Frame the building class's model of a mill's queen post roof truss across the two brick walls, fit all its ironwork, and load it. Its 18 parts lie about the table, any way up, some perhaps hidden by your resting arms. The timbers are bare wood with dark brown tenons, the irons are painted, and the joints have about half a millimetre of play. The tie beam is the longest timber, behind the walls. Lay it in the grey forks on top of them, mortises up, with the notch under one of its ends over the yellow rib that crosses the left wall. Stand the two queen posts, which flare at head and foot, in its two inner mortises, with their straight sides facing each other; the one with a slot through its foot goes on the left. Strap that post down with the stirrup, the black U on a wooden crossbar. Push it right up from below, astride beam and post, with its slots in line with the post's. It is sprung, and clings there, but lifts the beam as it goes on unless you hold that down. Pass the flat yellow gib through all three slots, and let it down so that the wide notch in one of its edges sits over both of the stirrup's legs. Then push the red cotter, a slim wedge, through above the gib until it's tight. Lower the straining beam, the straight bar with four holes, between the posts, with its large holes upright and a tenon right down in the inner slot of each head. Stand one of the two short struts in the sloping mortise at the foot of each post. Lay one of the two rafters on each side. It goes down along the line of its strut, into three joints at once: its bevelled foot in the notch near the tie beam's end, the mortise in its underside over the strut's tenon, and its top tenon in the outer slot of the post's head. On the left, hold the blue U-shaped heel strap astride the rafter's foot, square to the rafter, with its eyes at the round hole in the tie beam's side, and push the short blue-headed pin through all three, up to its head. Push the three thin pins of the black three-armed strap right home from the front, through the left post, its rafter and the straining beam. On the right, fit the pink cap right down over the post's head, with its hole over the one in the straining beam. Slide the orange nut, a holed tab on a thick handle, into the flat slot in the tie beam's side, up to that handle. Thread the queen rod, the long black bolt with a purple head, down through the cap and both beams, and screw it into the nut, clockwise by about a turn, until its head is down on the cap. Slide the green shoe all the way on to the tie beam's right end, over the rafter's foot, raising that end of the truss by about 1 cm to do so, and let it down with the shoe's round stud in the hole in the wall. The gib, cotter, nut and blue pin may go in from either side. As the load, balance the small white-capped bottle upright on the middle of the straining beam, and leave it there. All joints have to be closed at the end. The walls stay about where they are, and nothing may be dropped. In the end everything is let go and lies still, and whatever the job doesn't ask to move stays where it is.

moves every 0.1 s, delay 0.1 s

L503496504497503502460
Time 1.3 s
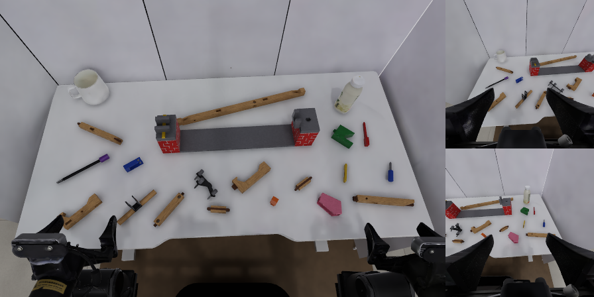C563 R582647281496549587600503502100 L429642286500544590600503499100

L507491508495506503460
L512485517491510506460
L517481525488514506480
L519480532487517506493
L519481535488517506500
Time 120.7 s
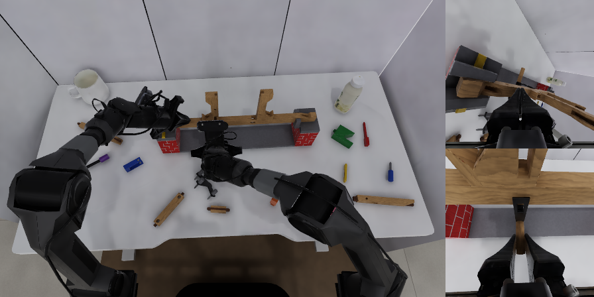C563 R490696352497578562600499506015 L471676364559570541559428538000

R500486501 L499508498
R500486501 L498508498
R499487501 L498508498
R500486501 L498508498
R500485501 L499508498
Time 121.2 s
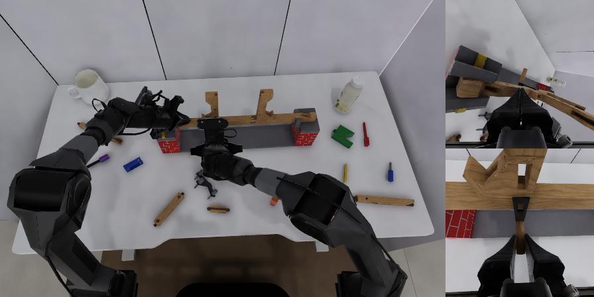C563 R490694352497578562600499506015 L471676364559570541559428538000

R499485501 L498508498
R499485501 L498508498
R500485501 L498508498
R499485501 L498508498
R499483502 L498508498
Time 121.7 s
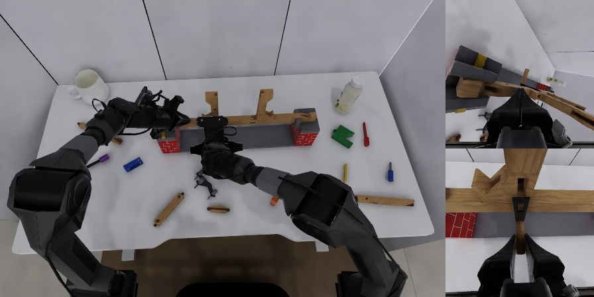C563 R491692352497579562600499506015 L471676364559570541559428538000

R499480502 L498508498
R499480501502501502490 L498508497
R498479503503500503490 L499507497
R496479503504500504490 L499507497
R496480503504500503490 L499507497
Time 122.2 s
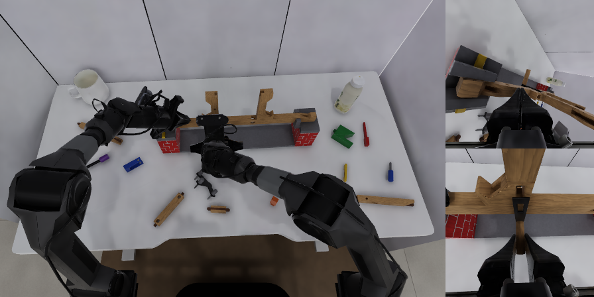C563 R491690352498579561600498506015 L471676364559570541558428538000

R496482503503500503490 L499507497
R497482503503499503490 L498507498
R497482503503499503490 L499507497
R496482503503500503490 L499507497
R496482503503500503490 L499507497
R497483503503500503490 L499507497
R497486503503499503490 L499507497
R498494502 L499507497498501502500
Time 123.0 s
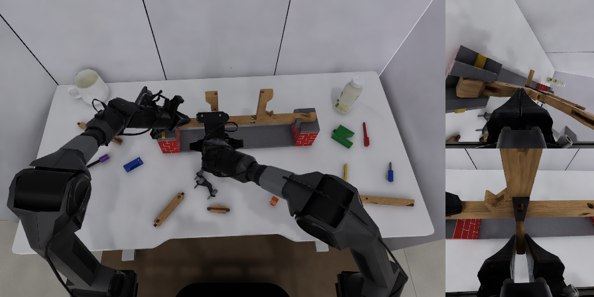C563 R491686352497578562600500505015 L471676364559570542558428538000

R498498502 L499508497497501502500
R498498502 L499507497
R499498502 L499507497
R498498501 L499507497
R498498501 L499507497
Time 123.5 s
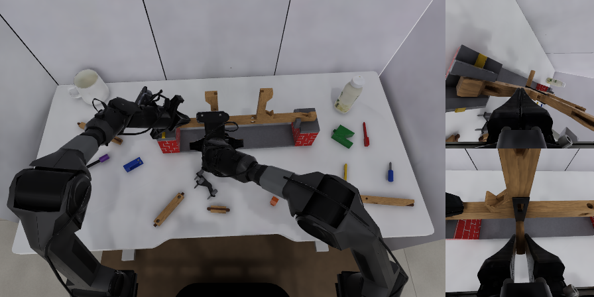C563 R491686352497578563600500505015 L471676364558570541558428539000

R499498501 L499507497
R499498501 L499507498
R499498501 L499507497
R499498501 L499507497
R499498501 L499507497
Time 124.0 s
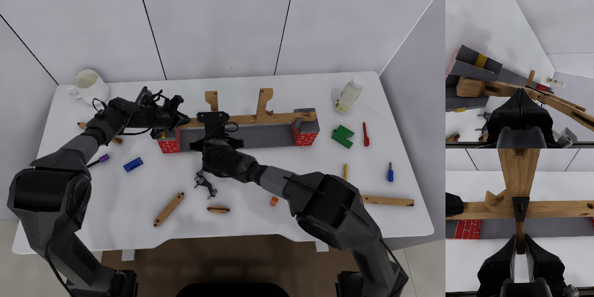C563 R491686352496578563600500505015 L471676364558570541558429539000

R499499501 L499507497
R499499501 L499507498
R499499501 L499507497
R498498501 L499507497
R496497500 L499507497
R496497500 L499507497
R495496500 L499507497
R494495500501499501490 L499507497
R494495500 L499507497
R495495500 L499507497
R495495501 L499507497
R495495501 L499507497
R495495501 L499507497
R495495501 L499507497
R495495501 L499507497
R496495501 L499507497
R496496501 L499507497
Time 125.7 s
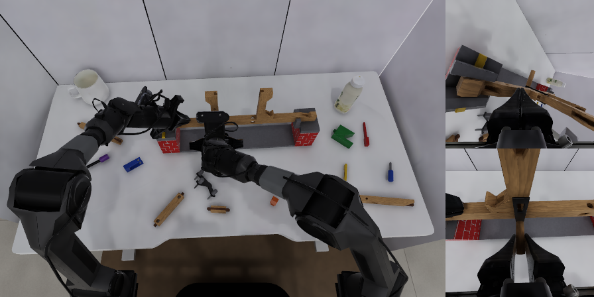C563 R491686352497578563600500505015 L471676364558570541558429539000

R496496501 L499507497
R496496501 L499507497
R496496501 L499507497
R496496501 L499507497
R496496501 L499507497
R496496501 L499507497
R498498501 L499507497
R499500501500499500490 L499507497
R500502500 L499507497
R500503500500500500490 L499507497
R501504500 L499507497
R502505500499501499490 L499507497
R502505500 L499507497
R501505500 L499507497
R501505500 L499507497
R501505500 L499507497
R501505499 L499507497
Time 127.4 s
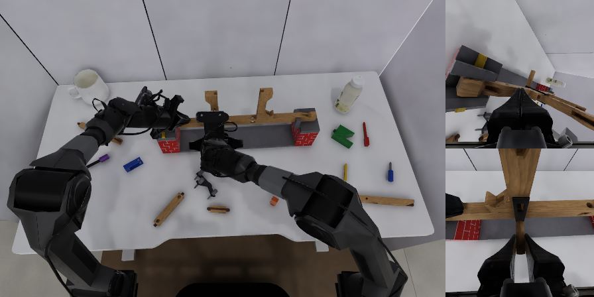C563 R491686352497578563600500504015 L471676364558570541558429539000

R501505499 L499507497
R501505499 L499507497
R501505500 L499507497
R501505500 L499507497
R501504499 L499507497
R500504499 L499507497
R500505499 L499507497
R501504499 L499507497
R501504499 L499507497
R501504499 L499507497
R501505499 L499507497
R501504499 L499507497
R500504499 L499507497
R501505499 L499507497
R500505499 L499507497
R499506498500499500490 L499507497
R499507497 L499507497
R499507497 L499507497
R499507498 L499507497
R500507498 L499507497
R500507498 L499507497
R500507498 L499507497
R500507498 L499507497
R500507498 L499507497
R500507498 L499507497
R500507498 L499507497
R500507498 L499507497
R500507498 L499507497
R500507498 L499507497
R500507498 L499507497
R500507498 L499507497
R500507498 L499507497
R500508498 L499507497
R500510498 L499507497
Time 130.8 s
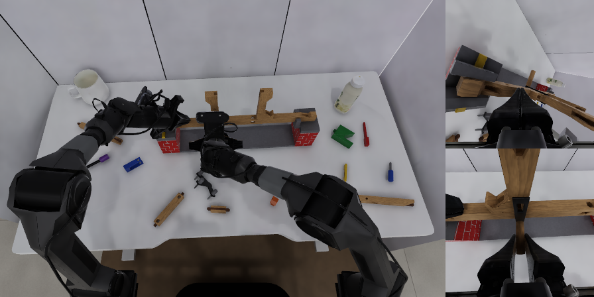C563 R490686352497577563600501503015 L471676364558570541558429539000

R500512498 L499507497
R500514498 L499507497
R500515498 L499507497
R500516498 L499507497
R500518498 L499506497
R500519498 L499506498
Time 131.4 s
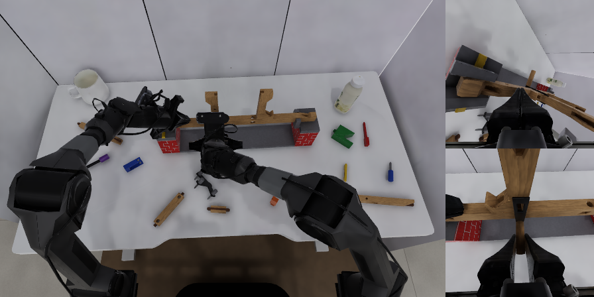C563 R490686353497577564600501503015 L471676364558570541558429539000

R500519497 L499506498
R500518497498498498490 L499506497
R500518497497498498490 L499506497
R500518497497498498490 L499506497
R501518497497498498490 L500506497
R500518497497498498490 L499506497
R500518497497498498490 L499506497
R500518497497498498490 L499506497
R500518497497498498490 L499506497
R501518497497499498490 L500506497
R500518497497499498490 L499506497
R500518497497498498490 L499506497
R500518497497498498490 L500506497
R500518497497499498490 L500506497
R500519494497498498490 L499506497
R500520492496498497490 L499506497
R500522490496499497490 L500506497
R500523489495499497490 L499506497
R501522489495499497490 L499506497
R501522490495499497490 L499506497
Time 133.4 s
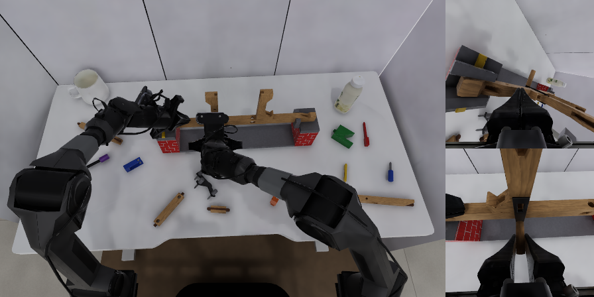C563 R490686353496576565600502504015 L471676364558570541559429539000

R503522490495499496490 L500506497
R503522490495500496490 L500506497
R503522490495500497490 L499506497
R503522490495500497490 L499506497
R505521490496501497490 L500506497
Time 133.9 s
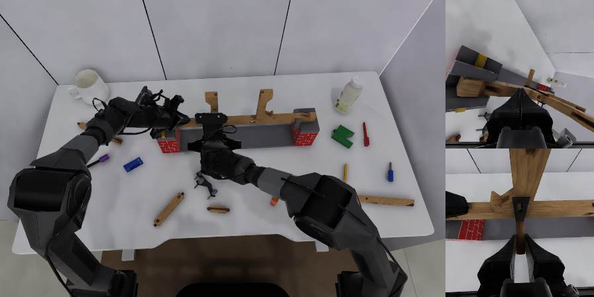C563 R489687353495576565600502505015 L471676364558570541559429539000

R505520491496501496490 L500506497
R505518491496501497490 L499506497
R505516492496501497490 L499506497
R504512493497501497490 L499506497
R504510493497501497490 L499506497
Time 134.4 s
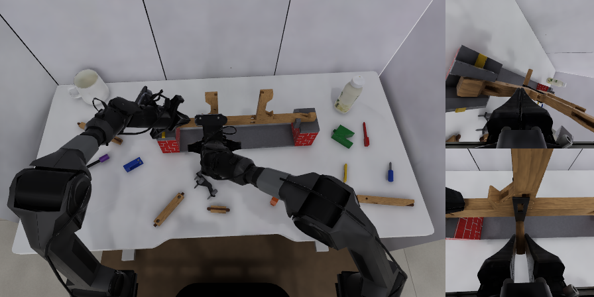C563 R489688353495577564600502506015 L471676364558570541559429539000

R504509493497501498490 L500506497
R504509493498501498490 L499506497
R504509493498501498490 L499506497
R504509493497502498490 L499506497
R504509493497502498490 L499506497
R504508494498502498490 L500506497
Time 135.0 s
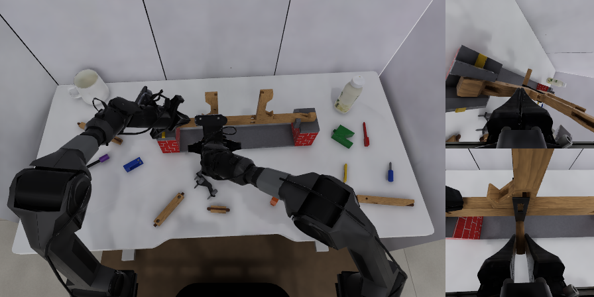C563 R489689352495577564600502506015 L471676364558570541559429539000

R504508493498502498490 L499506497
R504506495 L499506497
R504503497499501498490 L499506497
R504502498 L500506497
R504500500500501499490 L499506497
R504498501 L499506497
R504497502501501499490 L500506497
R504495502 L499506497
R504494502 L499506497
R504492502 L499506497
R504490502 L499506497
R504489502 L499506497
R504487502 L499506497
R503487502 L499506497
R502487502 L500506497
R502488502 L499506497
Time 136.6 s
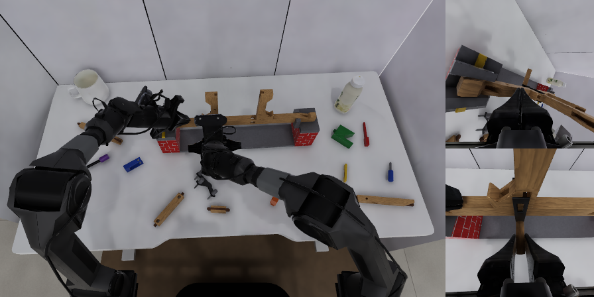C563 R489689352495577564600500507015 L471676364558570541559429539000

R502488502 L499506497
R502487502 L499506497
R502488502 L499506497
R502488502 L499506497
R502489502 L499506497
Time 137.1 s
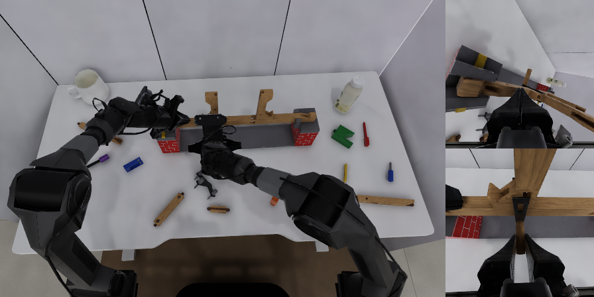C563 R489689352495577563600500508015 L471676364558570541559429539000

R502490502 L499506497
R502490502 L499506497
R502490502 L499506497
R502490502 L500506497
R502491502 L499506497
R501492502 L499506497
R501493502 L499506497
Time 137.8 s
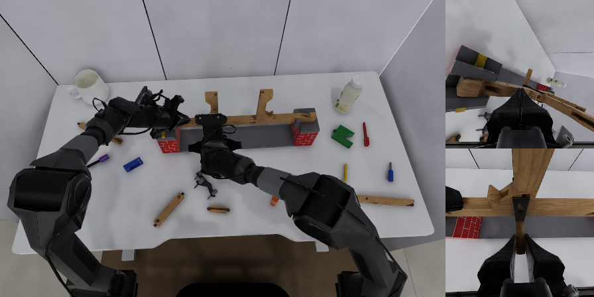C563 R489688352496577564600500507015 L471676364558570541559429539000

R499496501 L499506497
R498500501 L499506497
L499506497
R499498502 L499506497
R499496502 L499506497
R499495502 L499506497
R500493502 L499506497
R500491502 L499506497
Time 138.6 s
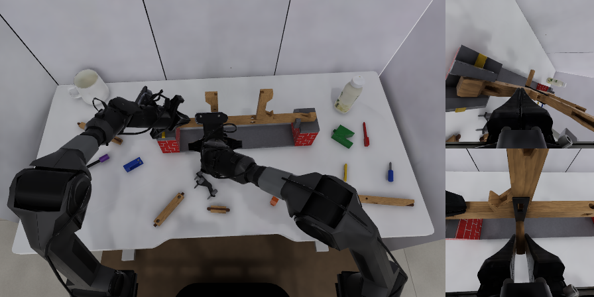C563 R490686352496577564600500506015 L471676364558570541559429539000

R500490503 L499506497
R500491503 L499506497
R500491503 L499506497
R500491503 L499506497
R500491503 L500506497
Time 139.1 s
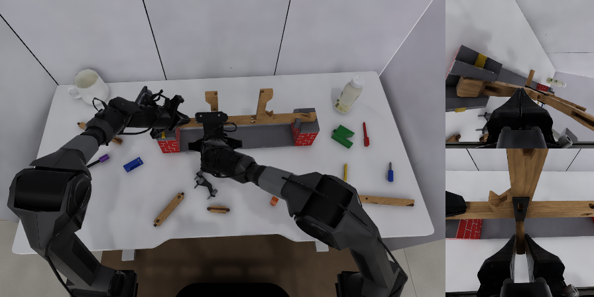C563 R490686352496578563600500506015 L471676364558570541559429539000

R500491503 L499506497
R500491503 L499506497
R500492503 L499506497
R500493502 L499507497
R500494502 L499507497
R500494502 L499507497
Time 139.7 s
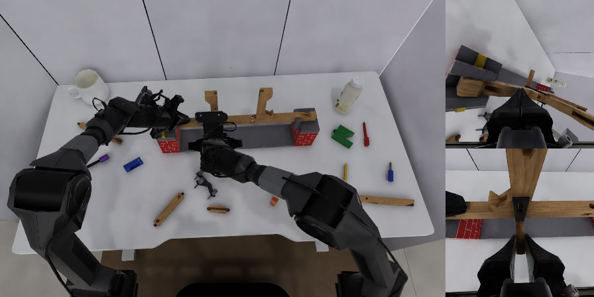C563 R490686352496578563600500506015 L471676364558570541559429539000

R500495502 L499507497
R500495502 L499507497
R500496502 L499507497
R500497502 L499507497
R500497502 L499507497
R499498501 L500508497
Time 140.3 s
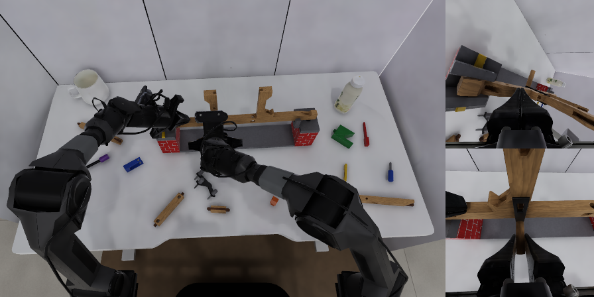C563 R490685352496578563600500506015 L471676364558570542559429538000

R499498501 L499508497
L499508497
L500508497
R499501501 L500508497
R499503500 L499508497
R500504500 L499508497
R500506500 L500508497
R500508499 L500508497
R500509499 L500508497
R500509499 L500508497
R500508499 L499508497
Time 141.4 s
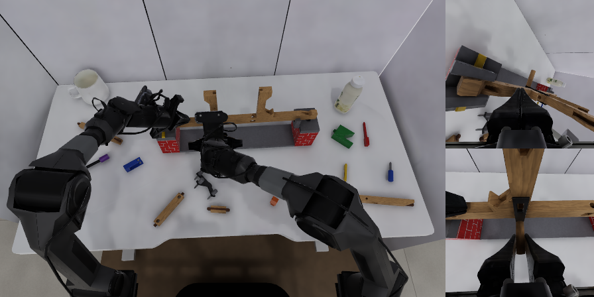C563 R490685353496577564600500506015 L471676364558570542559429538000

R500508499 L500508497
R500508499 L500508497
R500508498 L500508497
R500508498 L500508497
R500507499 L499508497
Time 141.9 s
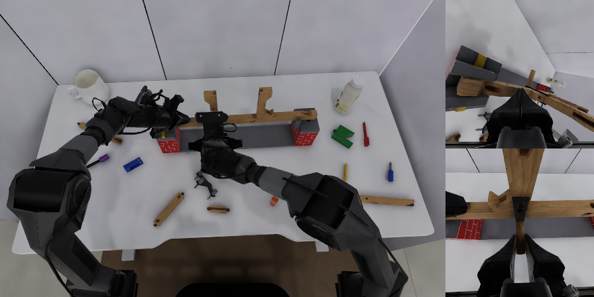C563 R490686353496577564600500506015 L471676364558570541559429539000

R500506499 L499507497
R500505499 L499507497
R500505499 L499507497
R500504499 L499507497
R500504499 L499507497
R500504499 L499507497
R500503499 L499507497
R500503499 L499507497
R500502500 L499507497
R501502500 L499506497
R500502500500500500514 L499499499500500500500
R500502499500500500514 L500492500501500499500
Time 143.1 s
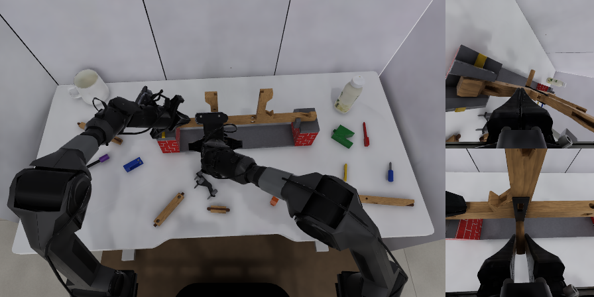C563 R490686353496577564600500506016 L471676364558570541559429539000

R500502499500500500511 L497486499
R503506498 L495480497
R503509497 L494475495
R503509497 L494469495
R503508497 L490462487504503502500
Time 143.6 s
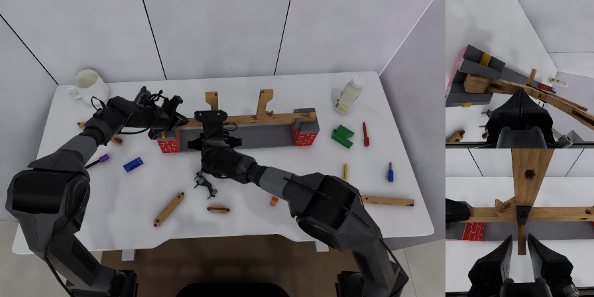C563 R489684353494575566600502507028 L469675363557572540560431540000

R503508498 L487458478507506506500
R503507498 L487460476507507507500
R502506498 L488464471508509510540
R501504499 L488467466509510512540
L491473474508508509540
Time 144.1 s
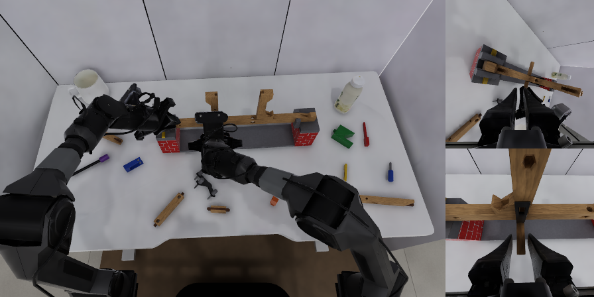C563 R490685353495576565600501507028 L464665354552576540570436530021

R501500500 L491474473509508510528
R501499501500501501500 L489475470510509513514
L485474465511511516500
L485475464512512518500
R501494495 L483477465512511518500
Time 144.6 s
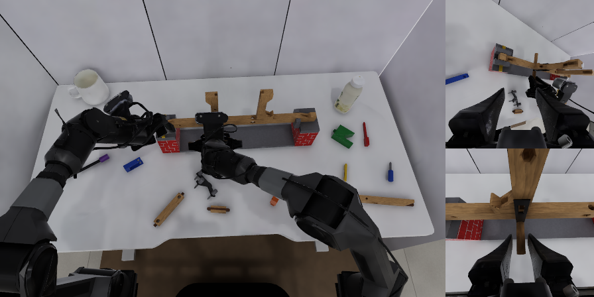C563 R490686353495576565600501506028 L458659342542580542584448515059

R501488489 L482478465512511518500
R502483486 L481479467513510518500
R500478484 L480480468513510518500
R512475484499501499500 L481483472512508517500
R524474483497502498500 L482484476511507515500
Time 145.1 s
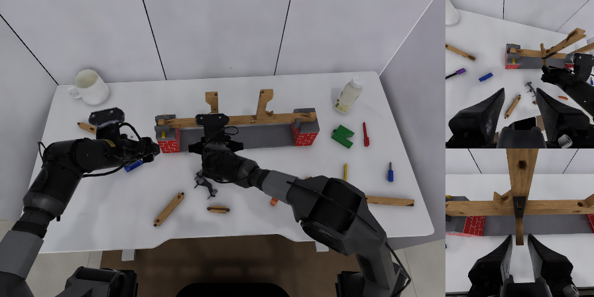C563 R491682349495576564600501505028 L450654328527583549596472496059

R530475485496503497500 L484485480510506513500
R535480487495503496508 L486485483509505511500
R540486490494503495508 L488486484508504510500
R545490492494504494500 L488487485508504509500
R546492492493504495500 L490487488507503507500
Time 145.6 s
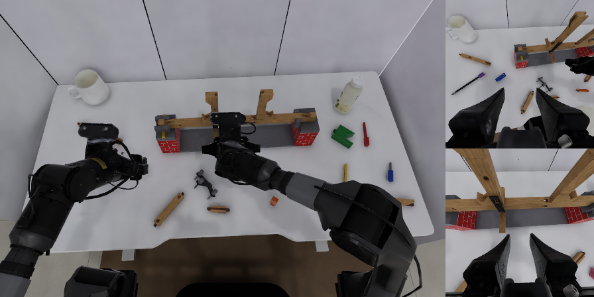C563 R503675343501581559600498501036 L444652321516581556599490486059

R545493491493504495500 L492488490506502506500
R545494490493504496500 L493488491506502505500
R545496489493503496500 L495489493505501503500
R544498488492503496500 L498490495503500500500
R544499487492503496500 L500490497
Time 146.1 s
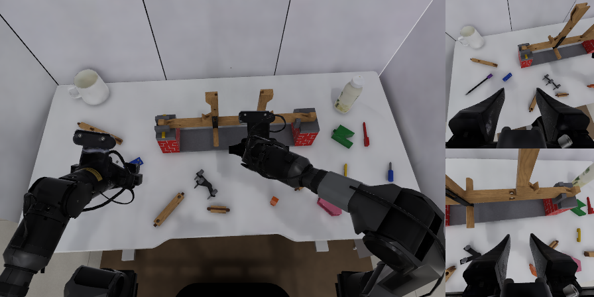C563 R521673338510586550600492495036 L440651318511580560598500483059

R543501487491503496500 L501490498
R544502487491503497500 L500489498503500499500
R543502487491503497500 L500489498503500499500
R543504487490503498500 L500491499
R543505488489504498500 L501493500
